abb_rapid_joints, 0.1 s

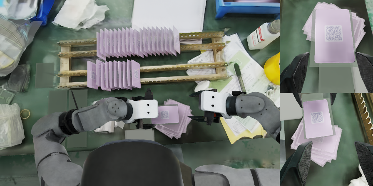R joints -8 -109 37 -22 54 -17 42, 176 -159 103, 12 70 -70, 99 -15 2, 55. L joints -45 37 -47 -41 -36 70 -26, 162 -50 58, -3 -70 -71, -100 2 3, 62. Camera 105 -4 696, 19 -1 -98, -4 -100 0
T_ROB_R: MoveAbsJ [-7.7,-109.1,37.1,-21.9,54.4,-17.4,42.5], vmax, fine, tool0;
T_ROB_R: g_MoveTo 55.3;
T_ROB_L: MoveAbsJ [-44.8,36.6,-47.3,-41.1,-36.4,70.1,-26.4], vmax, fine, tool0;
T_ROB_L: g_MoveTo 62.1;

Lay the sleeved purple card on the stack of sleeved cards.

T_ROB_R: MoveAbsJ [-6.6,-110.6,38.9,-17.7,56.2,-21.8,45.3], vmax, fine, tool0;
T_ROB_R: g_MoveTo 56.1;
T_ROB_L: MoveAbsJ [-45.6,33.4,-49.0,-39.5,-36.0,71.8,-24.5], vmax, fine, tool0;
T_ROB_L: g_MoveTo 51.3;
